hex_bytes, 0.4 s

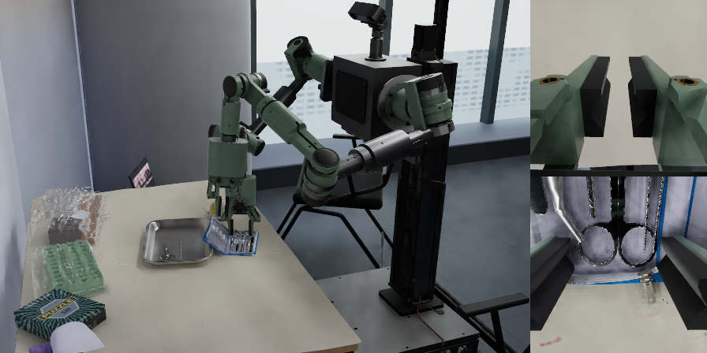R -79 847 1785, 0 100 -1, -100 0 6, 53. L -111 623 1448, -10 100 1, 99 9 13, 12. Camera 858, 0 34 94, 100 0 0

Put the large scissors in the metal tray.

8048007F5800800800797800800800800800800D10
